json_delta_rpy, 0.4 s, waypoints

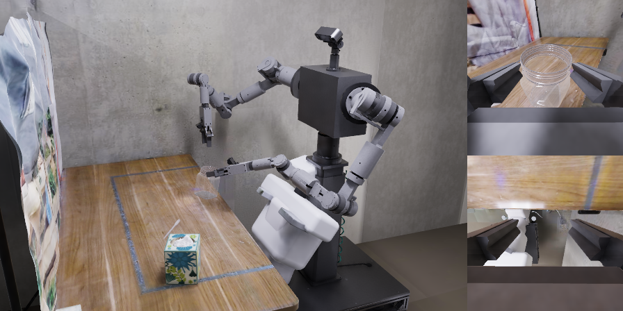R 400 -457 171, 0 9 -100, -1 -100 -9, 74. L 482 -84 165, 62 -71 -34, -78 -60 -16, 74. Camera 1021 1679 921, -32 -88 -34, -94 34 0

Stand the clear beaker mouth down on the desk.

{"right": {"position": {"x": 19.0, "y": 99.8, "z": 22.3}, "rotation": {"roll": 27.8, "pitch": 0.5, "yaw": 1.0}}, "left": {"position": {"x": 4.2, "y": 12.5, "z": 21.1}, "rotation": {"roll": 8.5, "pitch": -23.7, "yaw": -14.8}, "grip": 0.46}}
